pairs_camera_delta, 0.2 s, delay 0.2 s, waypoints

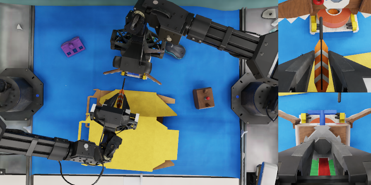R -10 -111 566, -9 33 94, -98 -18 -3, 20. L -66 19 611, 16 -76 63, 98 22 2, 17. Camera 722, 0 -2 -100

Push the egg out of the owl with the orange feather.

R: position x=+1 y=-2 z=-7 rotation rx=+0.0 ry=-0.6 rz=+0.1 grip=-20 | L: position x=+2 y=-16 z=+5 rotation rx=+0.0 ry=-1.0 rz=-0.5 grip=-17
